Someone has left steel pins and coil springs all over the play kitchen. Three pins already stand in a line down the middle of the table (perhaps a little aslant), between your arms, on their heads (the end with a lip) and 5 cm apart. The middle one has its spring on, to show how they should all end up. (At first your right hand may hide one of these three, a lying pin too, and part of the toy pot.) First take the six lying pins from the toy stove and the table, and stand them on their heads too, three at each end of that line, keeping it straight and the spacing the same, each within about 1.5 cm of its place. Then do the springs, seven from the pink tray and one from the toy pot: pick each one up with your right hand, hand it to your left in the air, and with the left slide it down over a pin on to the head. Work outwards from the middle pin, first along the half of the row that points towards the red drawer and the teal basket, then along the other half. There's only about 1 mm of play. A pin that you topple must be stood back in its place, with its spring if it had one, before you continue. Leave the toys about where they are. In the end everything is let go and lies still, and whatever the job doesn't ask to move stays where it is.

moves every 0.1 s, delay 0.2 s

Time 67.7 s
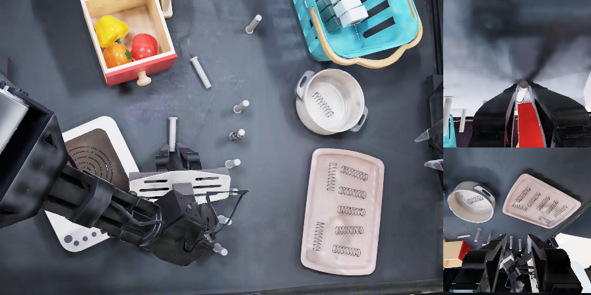C576 R606636264456588484532499405032 L517677269498580560400502495010

L498505502
L498505503
L498505502
L498505502
L498505502
L498505502
L498505502
L498505502
L499504502
L498505502
L498505503
L498505503
L498505502
L499494502498500498491
L499483503496499495491
L501471505494498492491
L503463506493496489491
L506465510491494487491
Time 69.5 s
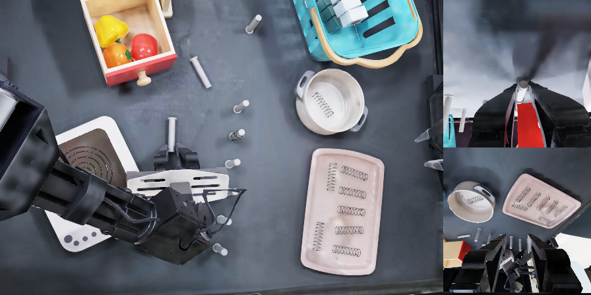C576 R606636264456588484532499405032 L516673269502582557400506495010

L507469512490492487491
L509474513489491486491
L508477514488490485491
L509477513487490484491
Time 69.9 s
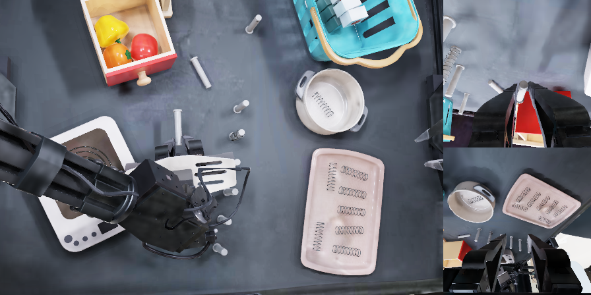C576 R606636264456588484532499405032 L519663271511587548403521486010

L509477513487489483491
L509479514487488483491
L510481514486488483491
L511485517487487484491
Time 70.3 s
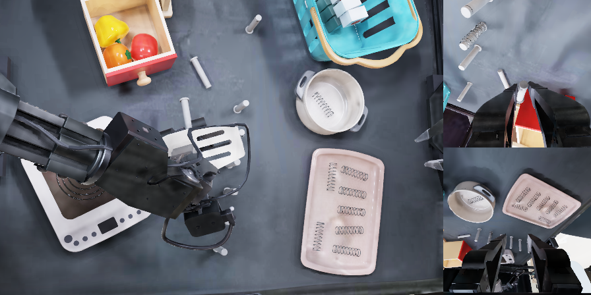C576 R606636264456588484532499405032 L522656275524590537412536470010

L513489518487486485491
L514493519487486486491
L514495520487485486491
L515496521487485486491
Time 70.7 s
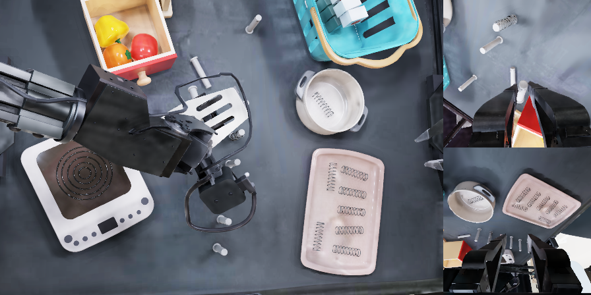C576 R606636264456588484532499405032 L526653280536589528426546451010

L516497521487485486491
L516497520486485485491
L516497520486485485491
L516495520486485485491
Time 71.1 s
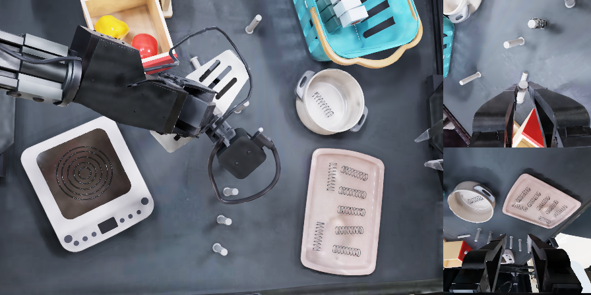C576 R606636264456588484532499405032 L532653287547586522444548432010

L516496521487485485491
L516496521487485485491
L515498520486486486491
L515500521486486486491
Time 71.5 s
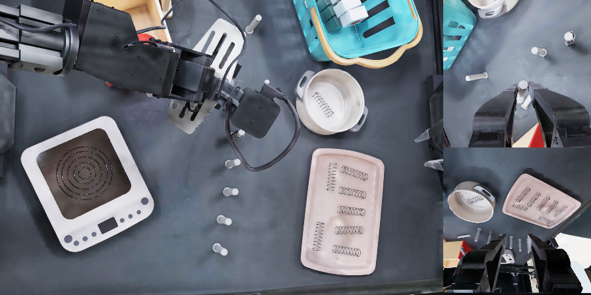C576 R606636264456588484532499405032 L537651293559579518466544417010

L515501522486486486491
L515502520486486486491
L514503521485486486491
L514506520485486486491
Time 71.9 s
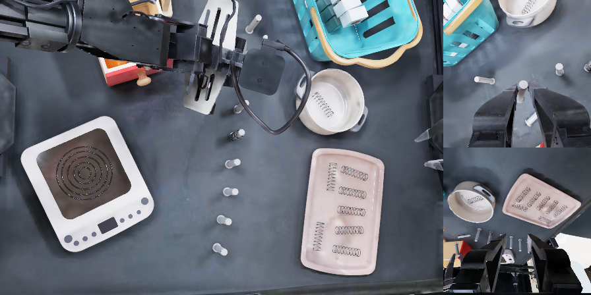C576 R606636264456588484532499405032 L543651300570570516487534407010

L514508520484486486491
L513510520484487487491
L511511518486489488491
L507508513492493492491
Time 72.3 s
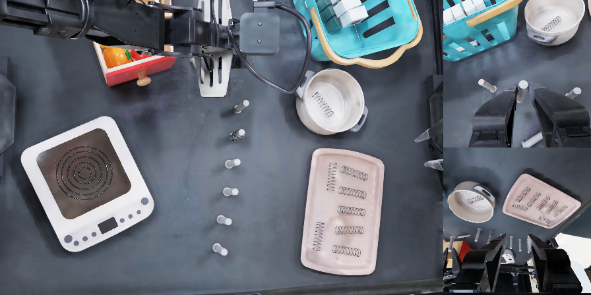C576 R606636264456588484532499405032 L548654306578560516508515401010

L504508510494495495491
L503510508495495497491
L502511509495495498491
L501508508497496498491
